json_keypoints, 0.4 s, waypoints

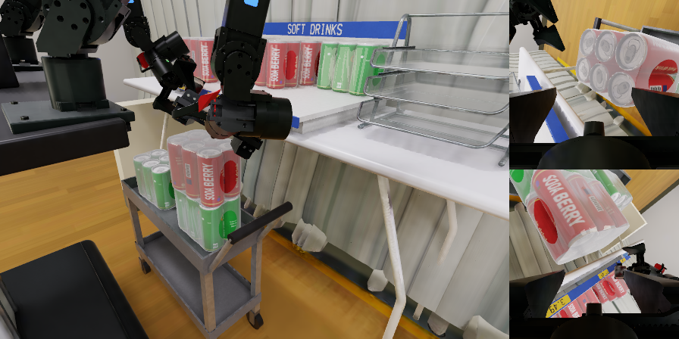R 228 -210 18, 40 81 -43, -63 58 51, 86. L 263 -33 37, -3 -83 -55, -25 54 -80, 86. Camera -86 -667 205, 61 65 -45, 73 -68 2
{"right": {"points": [180.7, -306.8, 70.4, 261.5, -240.4, -8.7, 195.0, -178.9, 45.5]}, "left": {"points": [266.7, 66.7, 103.6, 249.9, -4.6, -5.2, 276.5, -61.8, 79.5]}}

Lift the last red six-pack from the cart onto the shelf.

{"right": {"points": [180.7, -306.9, 70.2, 261.5, -240.4, -8.8, 195.0, -178.9, 45.5]}, "left": {"points": [258.9, 67.4, 97.2, 234.6, -4.1, -10.0, 265.2, -61.4, 73.3]}}
